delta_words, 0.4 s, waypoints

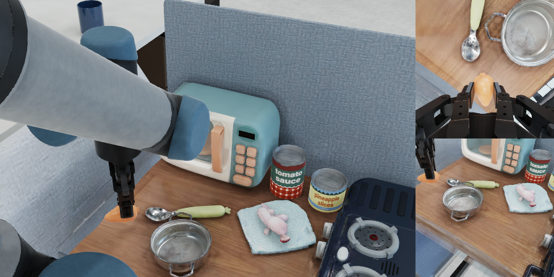R -140 578 668, -1 100 0, 24 0 -97, 27. Camera 647, 0 56 83, 100 0 0

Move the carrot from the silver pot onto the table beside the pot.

R left 2 down 26 away 1 tipaway 0 close 27
